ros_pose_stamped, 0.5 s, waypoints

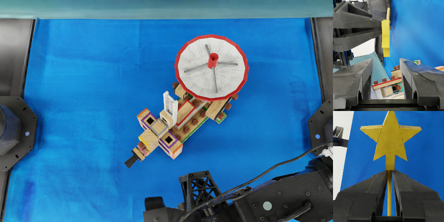R -207 -25 210, -12 39 -91, 98 21 -4, 4. L -226 75 242, 16 -91 -39, -11 38 -92, 29. Camera -174 -5 791, 30 2 -95, 2 -100 -2
right_pose: {position: {x: -0.2066, y: -0.0252, z: 0.2096}, orientation: {x: -0.620, y: -0.756, z: -0.116, w: 0.175}}
right_gripper: {position: 0.0036}
left_pose: {position: {x: -0.2262, y: 0.0748, z: 0.2424}, orientation: {x: -0.089, y: 0.829, z: -0.551, w: 0.037}}
left_gripper: {position: 0.0287}

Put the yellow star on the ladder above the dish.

right_pose: {position: {x: -0.2064, y: -0.0252, z: 0.2096}, orientation: {x: -0.620, y: -0.756, z: -0.116, w: 0.175}}
right_gripper: {position: 0.0000}
left_pose: {position: {x: -0.2244, y: 0.0541, z: 0.2362}, orientation: {x: -0.093, y: 0.832, z: -0.547, w: 0.034}}
left_gripper: {position: 0.0289}
